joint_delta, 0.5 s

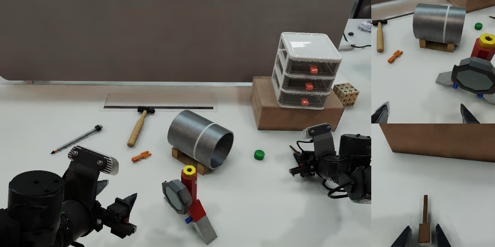R joints -8 126 65 32 -23 -13, 545 -314 11, 84 27 -47, 31 -95 0, 23. L joints -35 58 31 3 -9 -3, 297 124 169, 81 -40 -42, -44 -90 1, 63. Camera -43 1 606, 77 0 -63, 0 -100 0

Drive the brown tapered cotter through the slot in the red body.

R499500500501504503477 L500500500500500500501
